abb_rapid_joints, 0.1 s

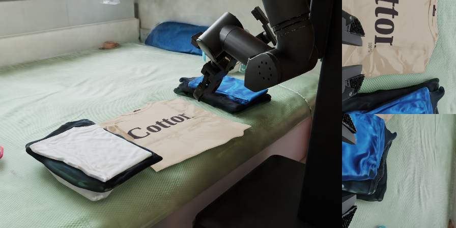R joints 29 -9 -24 -130 -1 40 35, 377 -340 175, 79 21 -58, 26 -96 0, 82. L joints 21 1 -23 -130 31 67 33, 288 -5 107, 50 -25 -83, -15 -97 20, 33. Camera -411 969 527, 61 -69 -38, -75 -66 -1
T_ROB_R: MoveAbsJ [29.0,-9.2,-23.6,-129.7,-1.2,40.0,35.2], vmax, fine, tool0;
T_ROB_R: g_MoveTo 82.4;
T_ROB_L: MoveAbsJ [21.3,0.8,-23.1,-130.3,30.7,67.3,33.4], vmax, fine, tool0;
T_ROB_L: g_MoveTo 33.5;

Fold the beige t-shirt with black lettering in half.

T_ROB_L: MoveAbsJ [15.1,0.7,-28.7,-122.0,40.8,64.1,48.7], vmax, fine, tool0;
T_ROB_L: g_MoveTo 32.0;
